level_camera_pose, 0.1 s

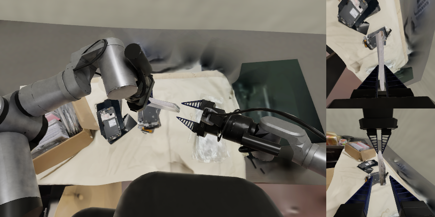R 65 668 227, -89 26 39, 34 -20 92, 51. L -48 642 262, 15 98 16, 33 -20 92, 18. Camera 871, 0 94 33, 100 0 0
R516667307411526539534480592051 L488661316515598516533480592018

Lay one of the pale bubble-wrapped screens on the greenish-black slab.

R515667307411526539534480592051 L490660315515598516533480592000
